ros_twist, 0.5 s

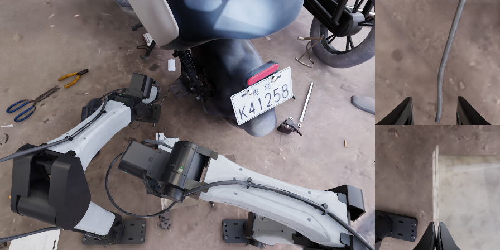R 129 54 203, 23 20 -95, 12 -98 -18, 5. L 398 130 118, 48 -8 -88, -18 -98 -1, 39. Camera 1 -1 710, 51 -1 -86, -1 -100 1

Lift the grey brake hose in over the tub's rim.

right_twist: {linear: {x: 0.000, y: -0.002, z: 0.000}, angular: {x: -0.02, y: 0.01, z: 0.00}}
right_gripper: {position: 0.000}
left_twist: {linear: {x: 0.001, y: -0.001, z: 0.000}, angular: {x: 0.00, y: 0.00, z: 0.00}}
left_gripper: {position: 0.040}
